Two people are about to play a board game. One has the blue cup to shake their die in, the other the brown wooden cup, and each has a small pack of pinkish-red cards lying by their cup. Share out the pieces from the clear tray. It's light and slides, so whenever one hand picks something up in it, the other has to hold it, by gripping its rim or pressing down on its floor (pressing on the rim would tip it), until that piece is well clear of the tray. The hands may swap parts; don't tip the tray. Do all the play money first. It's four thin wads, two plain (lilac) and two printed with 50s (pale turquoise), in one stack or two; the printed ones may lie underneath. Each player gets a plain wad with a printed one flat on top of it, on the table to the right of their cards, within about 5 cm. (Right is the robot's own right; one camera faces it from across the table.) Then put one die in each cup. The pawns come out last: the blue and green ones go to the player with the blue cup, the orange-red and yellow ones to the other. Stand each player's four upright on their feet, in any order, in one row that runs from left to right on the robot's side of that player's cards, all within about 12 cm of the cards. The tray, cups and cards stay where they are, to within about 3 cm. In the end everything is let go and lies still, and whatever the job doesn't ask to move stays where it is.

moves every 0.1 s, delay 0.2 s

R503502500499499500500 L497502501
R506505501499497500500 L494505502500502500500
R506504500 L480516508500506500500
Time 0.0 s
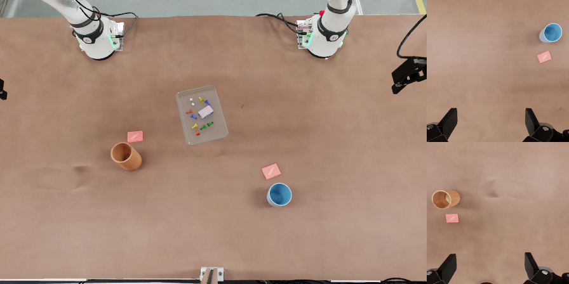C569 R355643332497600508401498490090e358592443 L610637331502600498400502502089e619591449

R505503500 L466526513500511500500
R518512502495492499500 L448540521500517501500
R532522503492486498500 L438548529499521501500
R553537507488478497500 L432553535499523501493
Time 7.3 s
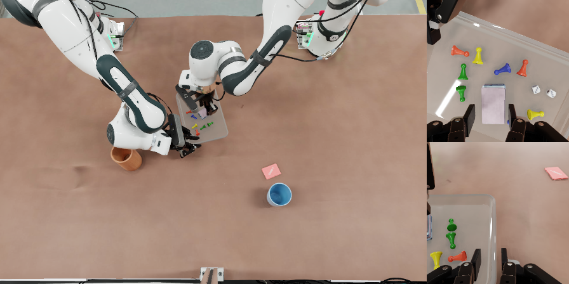C569 R478752344573566518524499403031e385625404 L484749379498600496443502582048e577618421

hold
hold
hold
hold
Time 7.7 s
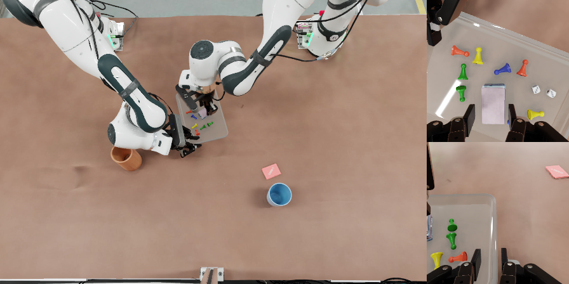C569 R479753344572567518524500403031e385625404 L484749379498600496443502582048e577618421

hold
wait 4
R499500501500500500470
R499500502500500500470
R499500502500500500470
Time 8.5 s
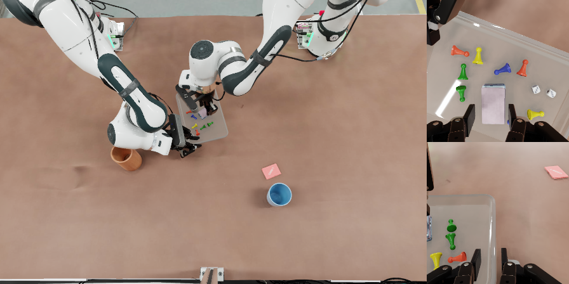C569 R479752344572567518524500403031e386625404 L484749379498600497443502582048e577618421

R499500502500500500485
hold
hold
hold
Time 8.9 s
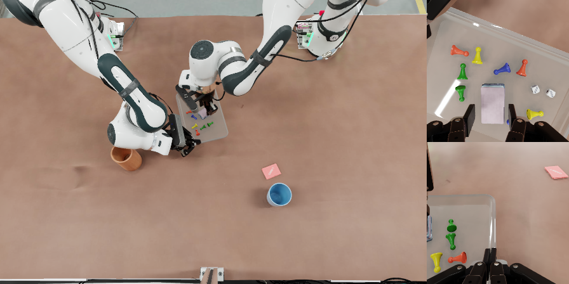C569 R479752344572567518524500403004e385625404 L484749379498600497442502582048e577618421

hold
hold
hold
hold
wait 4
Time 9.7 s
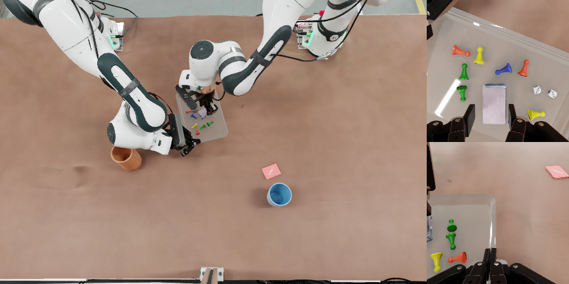C569 R478752344572567518524500403004e385625404 L484749379498600497442502582048e577618421

hold
L500502501501500499500
L499505502
L498507502502500499500
L497510501503500499500
L497512500
L497513499
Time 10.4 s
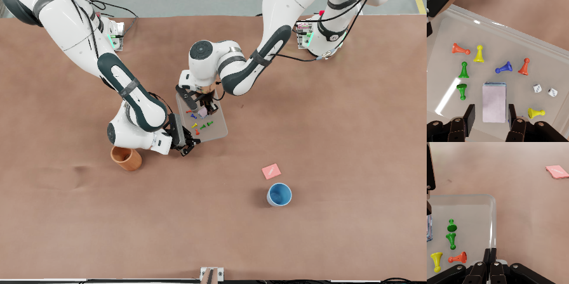C569 R478752344572567518524500403004e385625404 L485749380500600498442502581048e577619421

L496511499
L497509499502500500500
L497506499
L497504499
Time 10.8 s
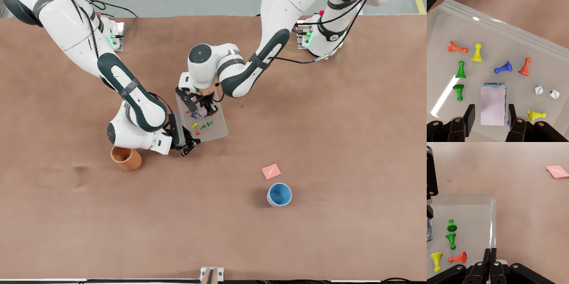C569 R478752344572567518524500403004e385625404 L485752380500600499441501581048e576620420

L498504499
L498503499
L498503499
L498503500
